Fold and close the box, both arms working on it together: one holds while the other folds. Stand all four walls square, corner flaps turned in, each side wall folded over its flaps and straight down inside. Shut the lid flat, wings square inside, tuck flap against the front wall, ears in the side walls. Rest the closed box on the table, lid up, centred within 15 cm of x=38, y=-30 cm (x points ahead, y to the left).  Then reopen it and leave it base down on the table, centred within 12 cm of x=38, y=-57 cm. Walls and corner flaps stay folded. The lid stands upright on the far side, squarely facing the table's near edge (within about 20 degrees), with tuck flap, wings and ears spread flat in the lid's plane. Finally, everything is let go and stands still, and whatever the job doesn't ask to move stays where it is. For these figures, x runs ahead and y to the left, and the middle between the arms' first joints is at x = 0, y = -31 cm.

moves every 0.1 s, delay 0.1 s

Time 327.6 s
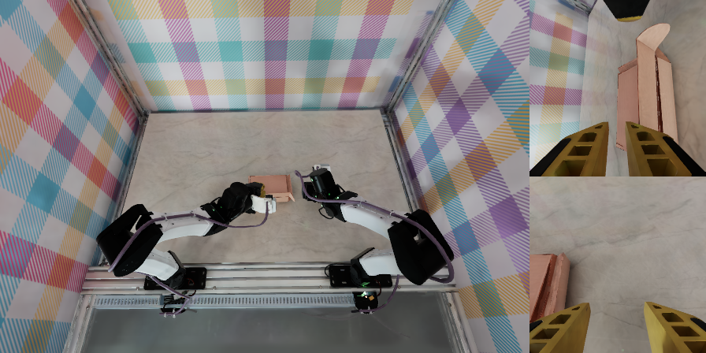C559 R543723372489573567599508507048 L498710366556550566505577437013

L501495502483503502500
L501501497488503502500
L501507493491503502500
L501504495494503502500
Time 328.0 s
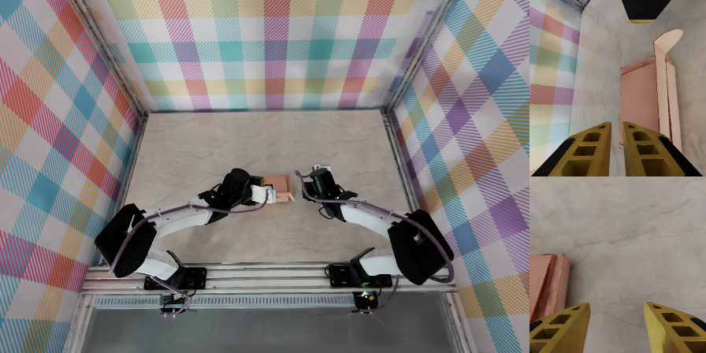C559 R543723372489573567599508507048 L497709367556557560505570429010

L502500498496502501500
L502498499497502500500
L502496501
L502496502
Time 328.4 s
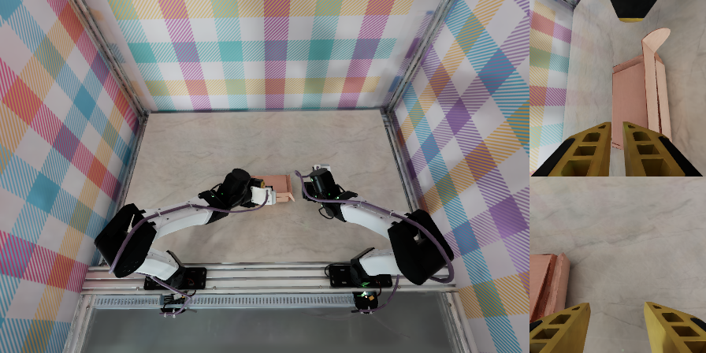C559 R543723372489573567599508507048 L498709366556560557503568426010

L501498502
hold
hold
hold
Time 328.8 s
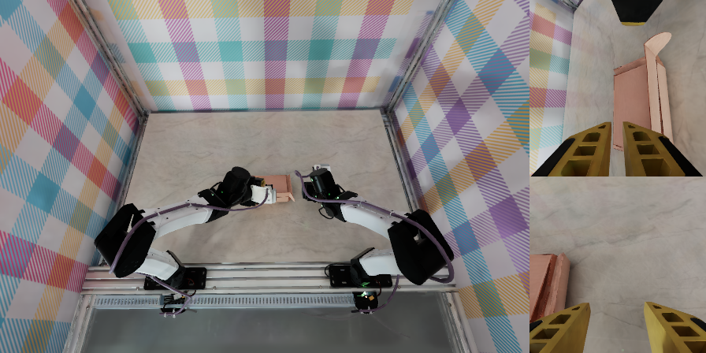C559 R543723372489573567599508507048 L498709366557560557503567426010

L499502496492500500511
L498503492484500499511
L498504488477500499517
L497507483473500499511
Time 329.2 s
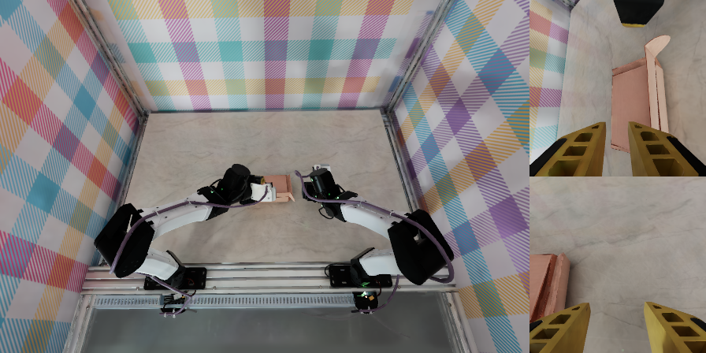C559 R543723372489573567599508507048 L498707366558563551505560420025

L496513479471501500517
L495518476469501501511
L496527480474501502506
L498533485480502503500
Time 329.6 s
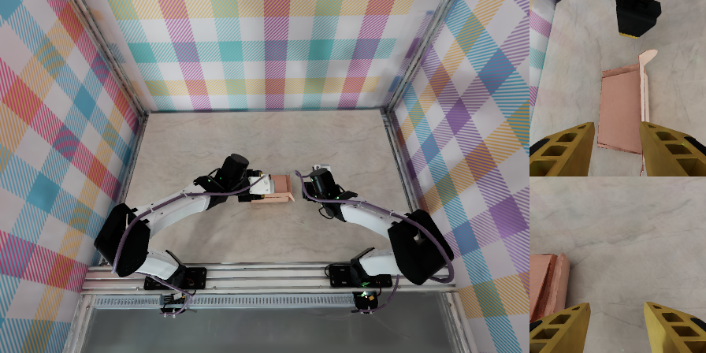C559 R543723372489573567599508507048 L497706363560571536507540409041

L499536489486502503500
L500533493490502502500
L500526494493501502500
L501525495494501501500
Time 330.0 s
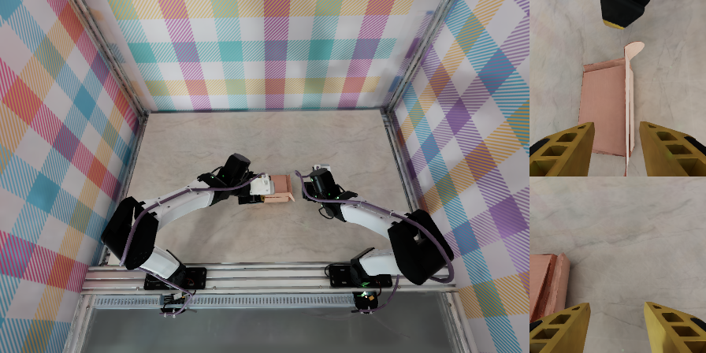C559 R543723372489573567599508507048 L497711362559575529506532405041

L501524496495501501500
L501525497496501501500
L500525497496501501500
L499525497496501501500
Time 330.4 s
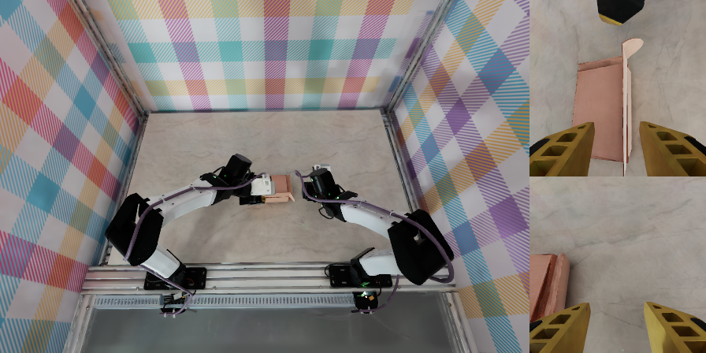C559 R543723372489573567599508507048 L498714362559576527506529405041

L499527496496501502500
L498526495497501502500
L498524494497501502485
L497521493497501502485
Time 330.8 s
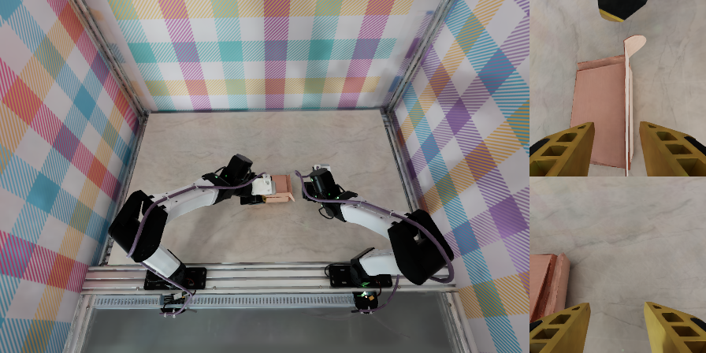C559 R543723372489573567599508507048 L498716363560576527506529404035

L498520494497501502491
L497520493497501502500
L497520493497501502500
L497517493497501502500
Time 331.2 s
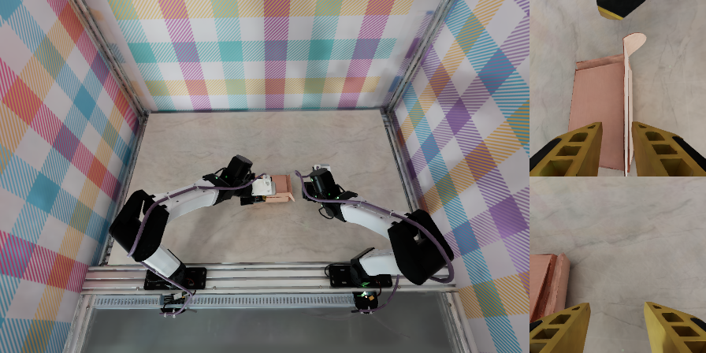C559 R543723372489573567599508507048 L498718363559576526506528404026

L499509496498501501487
L501502499500501500487
L501500500500500500493
hold
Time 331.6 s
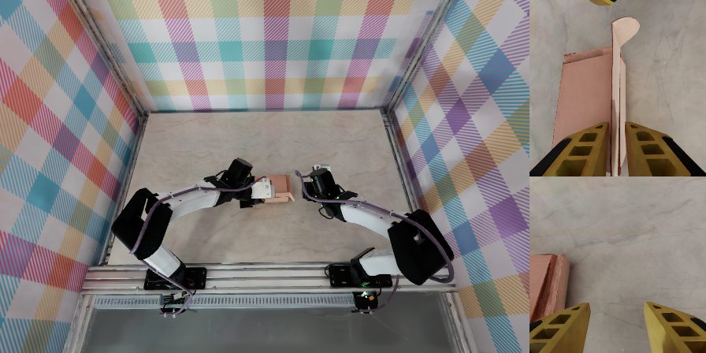C559 R543723372489573567599508507048 L498721362559577525506526404014

hold
hold
L500500499500500500486
L500500499500500500486
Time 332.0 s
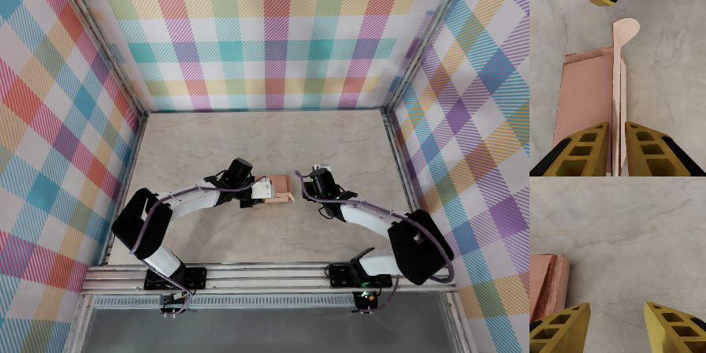C559 R543723372489573567599508507048 L498721362559577525506526404008

hold
hold
hold
hold
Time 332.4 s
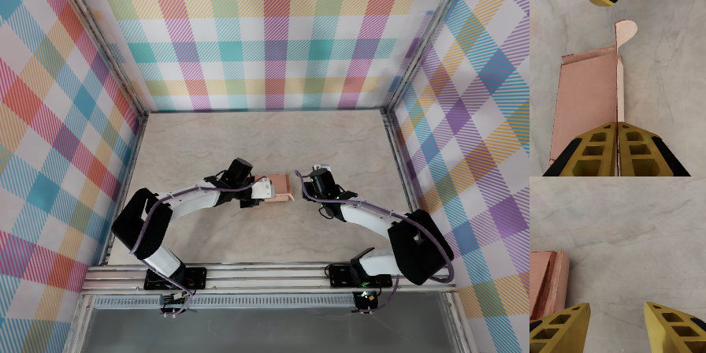C559 R543723372489573567599508507048 L498721362559577524506526404001

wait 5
L500494502
L500489503
L500483504
L501478505
L501472508
L501469511
L500468512
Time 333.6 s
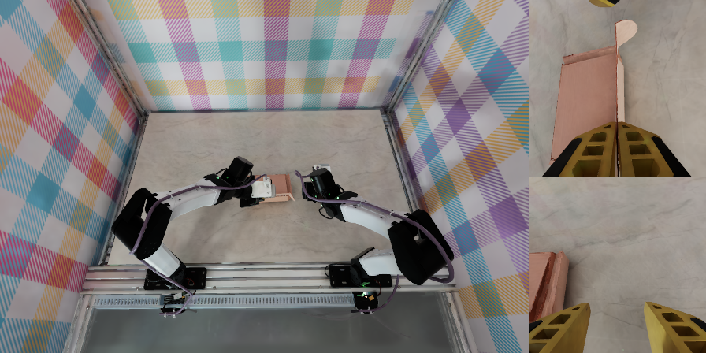C559 R543723372489573567599508507048 L498719362558578523505525403001

L499468512
L499469512
L499470512
L498471513
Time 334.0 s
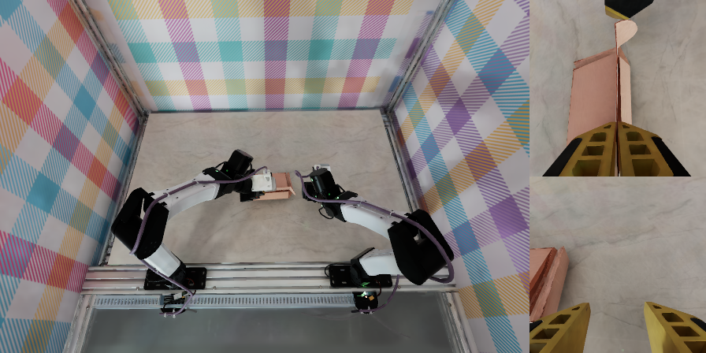C559 R543723372489573567599508507048 L498714365558578524507525403001

L498472513
L498475514
L499478515
L499481516
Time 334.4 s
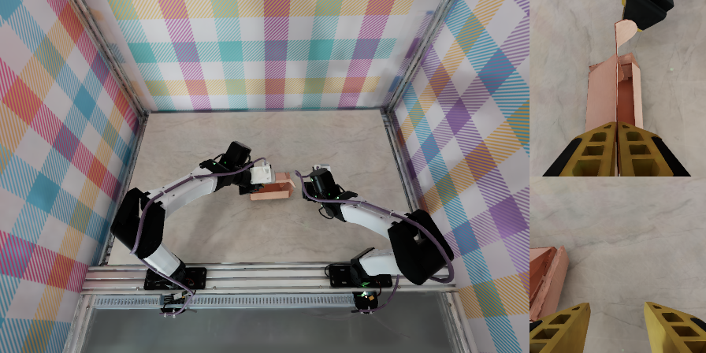C559 R543723372489573567599508507048 L498707370558577526508526404001

L499484516
L498488511500503501500
L499491506500503501500
L499493503
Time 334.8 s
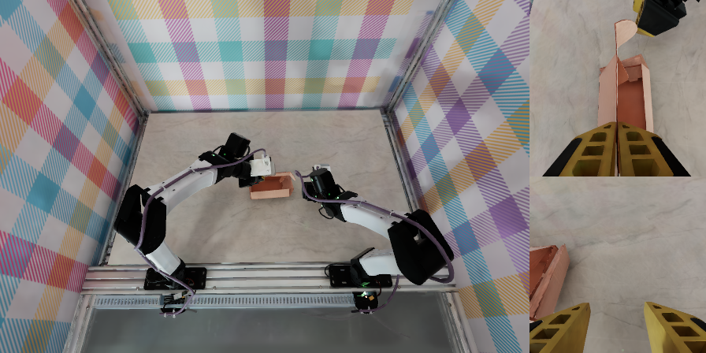C559 R543723372489573567599508507048 L497704373558577526508526404001

L500494502
L500493503
L500493504
L500494504
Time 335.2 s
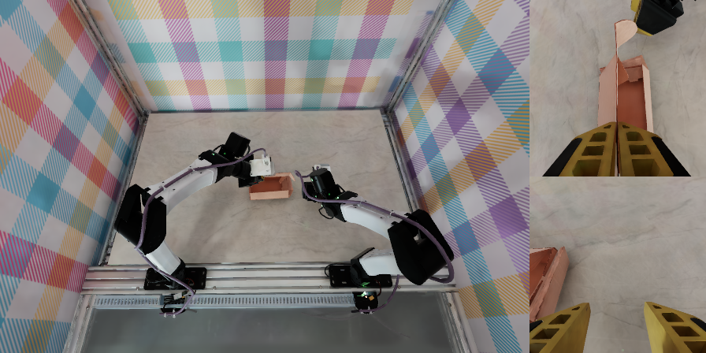C559 R543723372489573567599508507048 L497704373558578525506526404001

L500496502
hold
hold
hold
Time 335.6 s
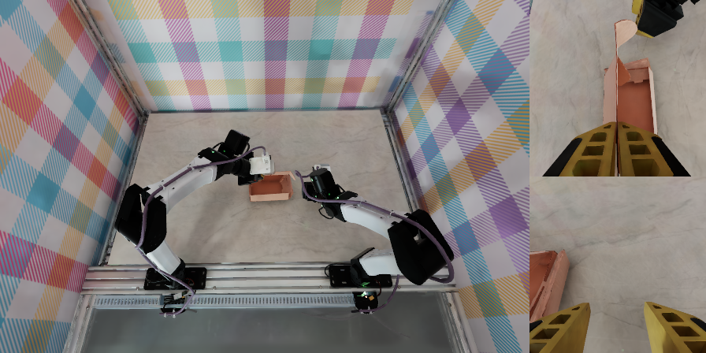C559 R543723372489573567599508507048 L497703374558577524505526404001

hold
hold
R492495488505500501487
R484491476510501503487
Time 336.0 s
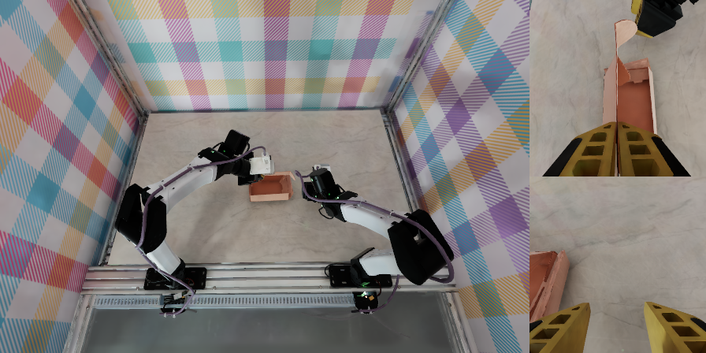C559 R543723372489573567599508507045 L497703374558577524505526404001

R484490474511502503493
R488488473513505505484
R490486475515509506484
R494488479514509505491
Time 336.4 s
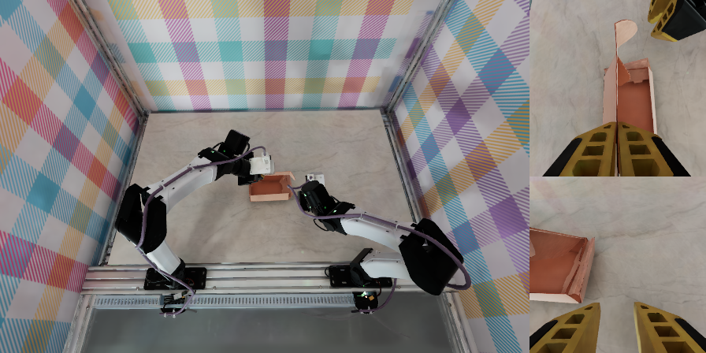C559 R535720363484567572599509513025 L497703374558577524505526404001

R486492491511509505493
R483496506508510505493
R474499512506509505492
R463495513506507506495
